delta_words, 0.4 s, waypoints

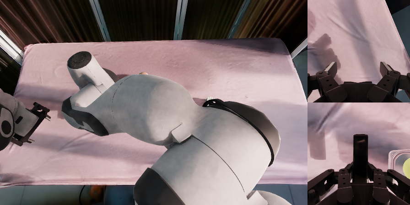R -207 772 307, 0 100 -4, 97 1 24, 21. L -414 682 193, 0 100 0, -47 0 -88, 82. Camera 846, -1 92 40, 100 1 0

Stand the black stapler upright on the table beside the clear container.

R left 6 down 28 away 6 tipaway 2 cw 1 close 21 L left 1 up 1 away 1 tipaway 0
